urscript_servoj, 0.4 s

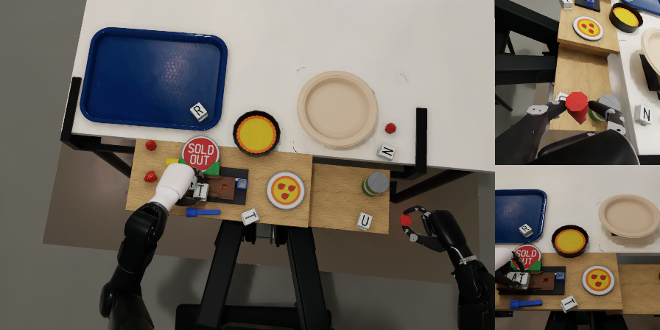R joints 1 -51 -8 -12 -1 0 29, 371 -328 119, 18 71 -68, 96 2 27, 24, tips 0 100 182, 1 140 180, -8 100 123, -30 101 120, -51 110 120. L joints -21 27 -2 -27 51 9 -67, 401 200 89, -2 -52 -85, 100 -4 0, 35, tips 12 103 185, 12 154 185, 14 106 127, 37 110 123, 59 116 121. Camera 226 54 1233, 22 2 -98, 9 -100 0
servoj([0.0175, -0.8849, -0.1414, -0.2019, -0.0238, -0.0010, 0.5109]) # right
rq_move(167) # right
set_thumb([0.000, 0.100, 0.182]) # right
set_index([0.001, 0.140, 0.180]) # right
set_middle([-0.008, 0.100, 0.123]) # right
set_ring([-0.030, 0.101, 0.120]) # right
set_little([-0.051, 0.110, 0.120]) # right
servoj([-0.3598, 0.4639, -0.0263, -0.4733, 0.8864, 0.1569, -1.1712]) # left
rq_move(133) # left
set_thumb([0.012, 0.103, 0.185]) # left
set_index([0.012, 0.154, 0.185]) # left
set_middle([0.014, 0.106, 0.127]) # left
set_ring([0.037, 0.110, 0.123]) # left
set_little([0.059, 0.116, 0.121]) # left

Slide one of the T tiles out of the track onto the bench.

rq_move(221) # right
set_thumb([0.000, 0.099, 0.182]) # right
set_index([0.001, 0.141, 0.180]) # right
servoj([-0.2303, 0.6556, 0.0770, -0.4118, 0.6866, 0.0324, -1.0312]) # left
rq_move(185) # left
set_thumb([0.012, 0.103, 0.186]) # left
